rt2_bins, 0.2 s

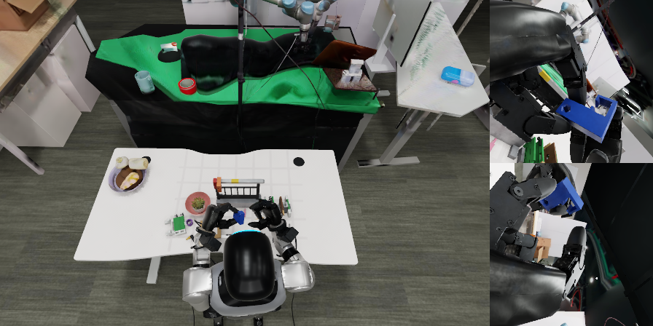R 225 -34 268, -26 90 36, 69 -9 72, 53, tips -10 55 129, -3 118 127, -44 50 62. L 238 17 245, 5 -98 -21, -61 14 -78, 21, tips -14 -74 125, -13 -104 124, -52 -47 58. Camera -146 11 1138, 57 -3 -82, -7 -100 -1

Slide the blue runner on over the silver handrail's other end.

0 128 128 128 128 128 128 109 128 128 128 128 128 128 128 128 128 128 128 128 128 128 128 255 128 128 128 128 128 128 128 128 128
